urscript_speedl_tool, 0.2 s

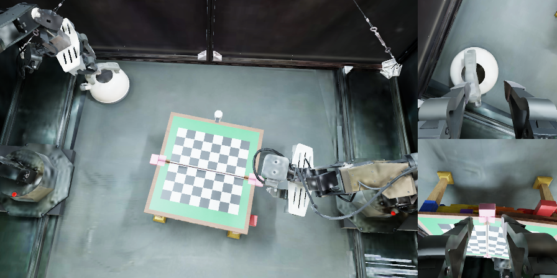R 162 765 173, -48 86 18, -20 9 -97, 34. L -296 754 491, 28 96 6, 36 -5 -93, 44. Camera 924, 1 94 35, 100 -1 0

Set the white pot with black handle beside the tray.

speedl(in_tool([0.000, 0.000, 0.000, 0.00, 0.00, 0.00]), a=5) # right
rq_move(118) # right
speedl(in_tool([-0.007, -0.013, -0.006, 0.03, -0.05, -0.02]), a=5) # left
rq_move(76) # left
